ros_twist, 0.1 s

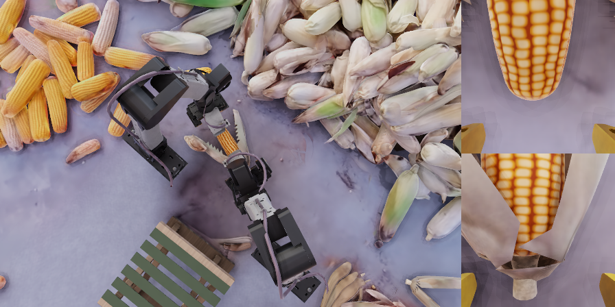R 151 12 35, 32 28 -91, 93 -27 24, 87. L 207 230 39, -7 -17 -98, -96 28 2, 72. Camera 78 4 1186, 7 8 -99, 66 -75 -1

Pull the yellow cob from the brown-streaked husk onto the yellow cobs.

right_twist: {linear: {x: 0.000, y: 0.000, z: 0.000}, angular: {x: 0.00, y: 0.00, z: 0.00}}
right_gripper: {position: 0.088}
left_twist: {linear: {x: 0.000, y: 0.000, z: 0.000}, angular: {x: 0.00, y: 0.00, z: 0.00}}
left_gripper: {position: 0.072}
